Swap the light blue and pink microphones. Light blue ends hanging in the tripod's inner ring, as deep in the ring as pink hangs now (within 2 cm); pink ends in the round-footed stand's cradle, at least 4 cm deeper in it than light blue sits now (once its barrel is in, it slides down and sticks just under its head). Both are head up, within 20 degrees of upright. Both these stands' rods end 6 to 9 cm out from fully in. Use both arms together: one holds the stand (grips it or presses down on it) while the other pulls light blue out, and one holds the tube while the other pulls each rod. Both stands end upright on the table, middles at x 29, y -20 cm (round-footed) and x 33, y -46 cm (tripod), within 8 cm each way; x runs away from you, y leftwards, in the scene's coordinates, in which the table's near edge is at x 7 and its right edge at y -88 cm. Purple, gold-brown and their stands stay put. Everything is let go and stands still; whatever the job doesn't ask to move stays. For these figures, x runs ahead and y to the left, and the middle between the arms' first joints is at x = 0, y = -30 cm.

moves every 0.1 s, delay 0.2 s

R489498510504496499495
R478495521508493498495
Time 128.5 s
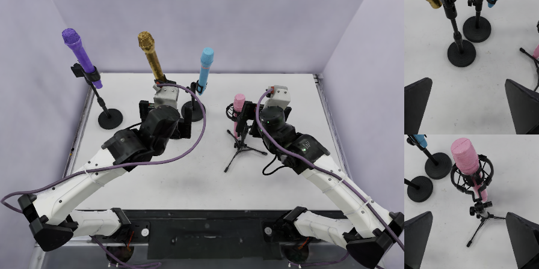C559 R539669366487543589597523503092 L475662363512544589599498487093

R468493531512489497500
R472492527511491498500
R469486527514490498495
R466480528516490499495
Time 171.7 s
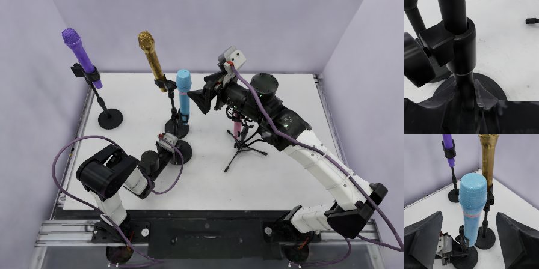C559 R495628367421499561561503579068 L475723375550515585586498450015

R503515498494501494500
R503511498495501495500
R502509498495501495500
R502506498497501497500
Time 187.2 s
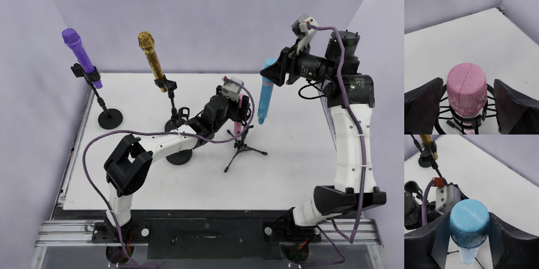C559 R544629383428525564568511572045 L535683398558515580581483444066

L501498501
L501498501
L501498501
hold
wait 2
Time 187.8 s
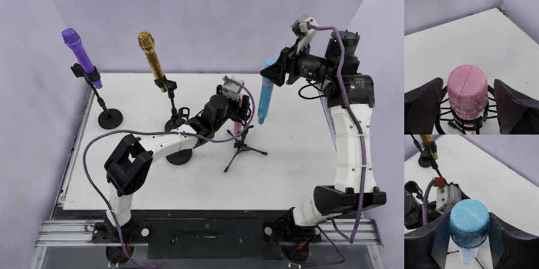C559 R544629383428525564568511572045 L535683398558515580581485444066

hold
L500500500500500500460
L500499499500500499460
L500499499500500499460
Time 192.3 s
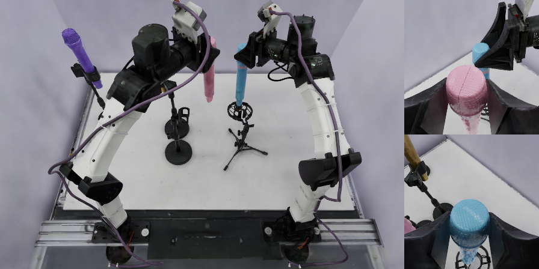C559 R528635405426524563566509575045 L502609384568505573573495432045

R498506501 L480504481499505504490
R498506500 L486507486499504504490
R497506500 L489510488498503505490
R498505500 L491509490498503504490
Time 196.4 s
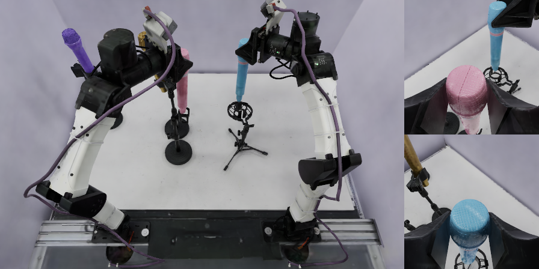C559 R528630405426520564566507575045 L488617380570516570571497430045

R505530505 L499503494504501498490
R505517503 L499504495504501498490
R505521504 L499502495503501498490
R504525507 L499501495503501498490
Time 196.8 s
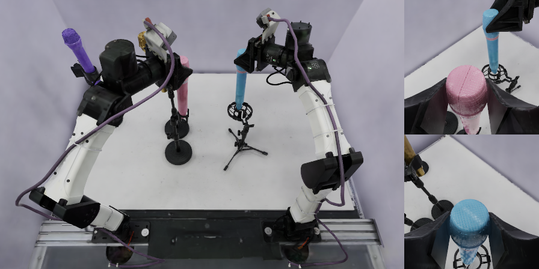C559 R528640406426524563566510575045 L487622379571515569570497429045

R504523507 L499499495503501499490
R504519505 L499499495503501499490
R505515504 L499500495503501499490
R505514503 L499501495
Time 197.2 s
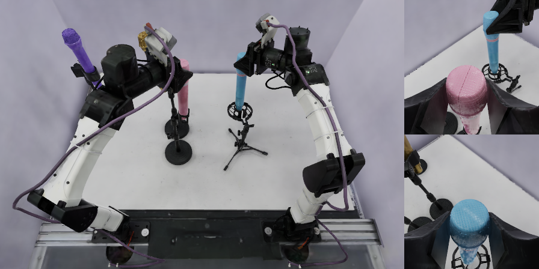C559 R528644406426524562566509575045 L487624379571514569570497429045

R505514503 L499503496
R505516503 L499506497
R505516504 L500508498
R505517504 L500511498
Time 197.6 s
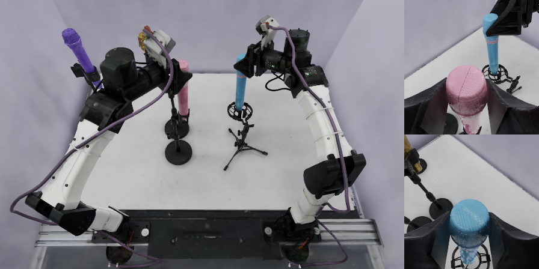C559 R529645405426524563566509575045 L487624378571511569570498429045

R505515504 L501511499
R504514504 L501511500
R505512504 L501511501
R505511504 L502511501497501502490
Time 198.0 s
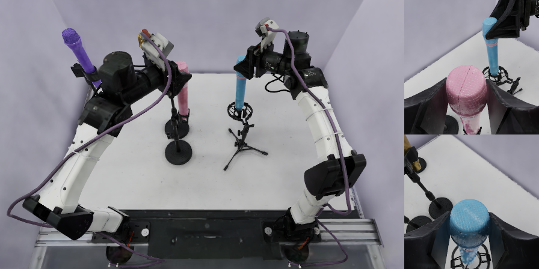C559 R529646405426524563566509575045 L486624377571509570570499429045

R505512504 L502511501497501502490
R505512503 L502511501497501502490
R504511503 L501511501497501502490
R502507502 L501511501498501502490
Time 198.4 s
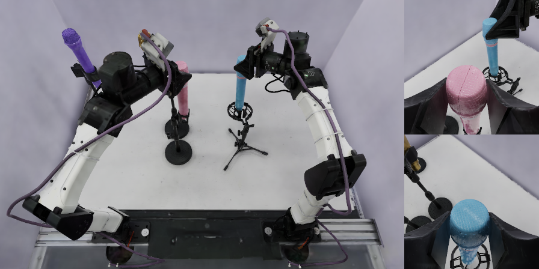C559 R529647406426524563566509574045 L486624377571509570570499429045

L501511501498501502490
L501510501497501502490
L501510501497500502490
L501510501497500502490
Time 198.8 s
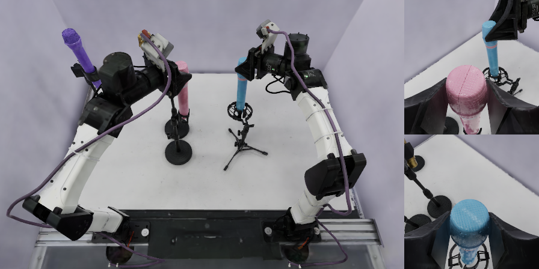C559 R530649406426525563566510574045 L487624377572508569569499428045

L500510501497500502490
L500510501497500502490
L500510501497500502490
L500509501497500502490
L500509501497500502490
L500509501497499501490
L500508501497499501490
L500508501497499501490
L500507501497499501490
L499506501
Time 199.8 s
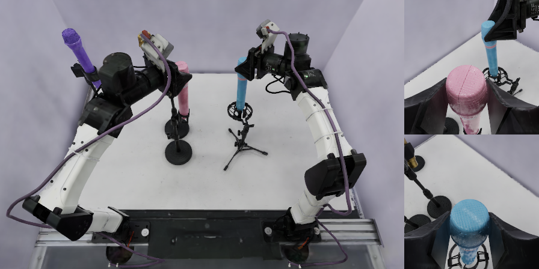C559 R530648406426525563566510574045 L487624377572508569569499428045

L499505500
L500505500
L500505500
L500505500
L500504499
L499504499
L499504499
L500504500
L500505500
L500505500
L499504499
L501500499
L503496498498501501490
L505495499
L505493498
L504493497
L503494497
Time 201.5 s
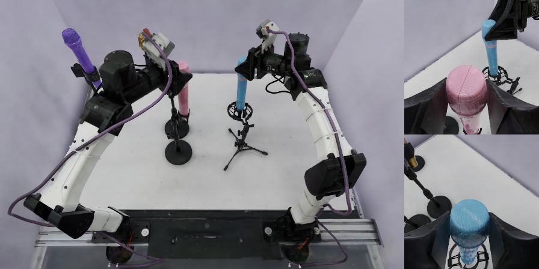C559 R530649406426525563566510574045 L487624377572510569569499428045

L503494497
L502493496
L503493496
L502493496
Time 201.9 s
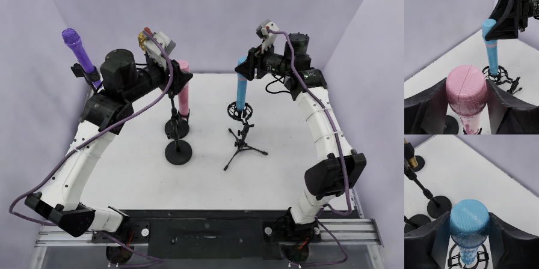C559 R530649406426525563566510574045 L487624378572510569569499428045

L502494497
L502495498
L502496498
L502496498
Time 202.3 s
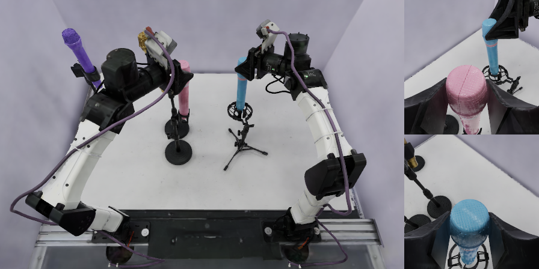C559 R530649406426525563566510574045 L488624378572511569569499428045

L501496498
L501496498
L501496499
L501496499
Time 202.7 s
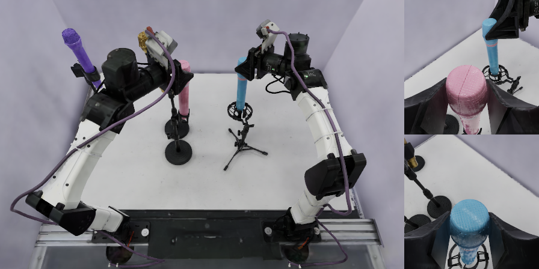C559 R530649406426525562566510574045 L488624378571511569570499428045

L501497499
L501497499
L501497499
L501497499
L501497499
L501497499
L501497499
L500497499
L500498499
L500498499
hold
L500498499
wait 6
L498499501501499500490
L496499502
L496501502
L497503502
L497506501
L497508501
L496511502
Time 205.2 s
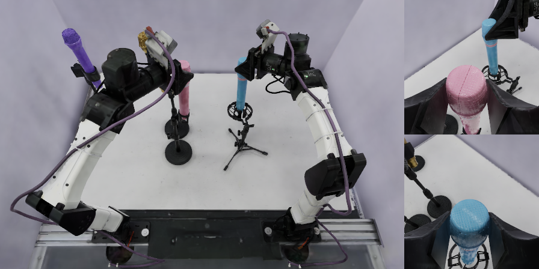C559 R530649406426525562566510574045 L488624378571511569570498428045

L497514503
L498514504
L499517505
L499521506497499502490
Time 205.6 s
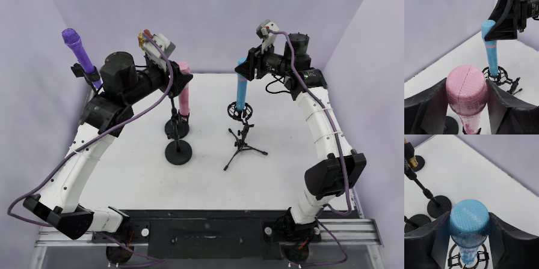C559 R530649406426525562566510574045 L487624377572508569570499428045

L499521506497499502490
L499521507497499502490
L500520508497499503490
L500521508496499503490
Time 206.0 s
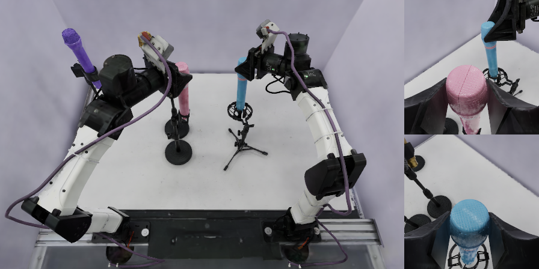C559 R530649406426525562566510574045 L487624376572507569570499428045

L500521508496499503490
L500521509496499503490
L500518507496499503490
L500517505497499503490
